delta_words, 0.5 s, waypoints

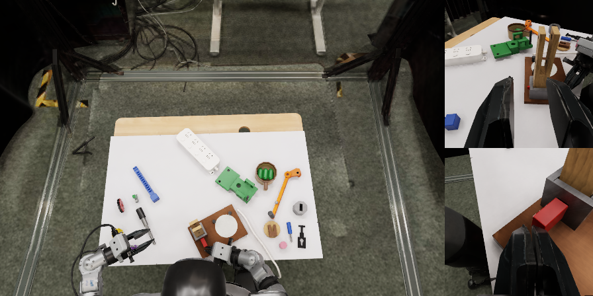R -57 1146 92, -85 48 23, 26 0 97, 3. L -229 978 118, 84 25 49, 51 0 -86, 27. Camera 1196, -1 92 38, 100 1 0

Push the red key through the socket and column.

R away 8 tipnear 1 cw 1 open 1 L tipaway 0 close 1
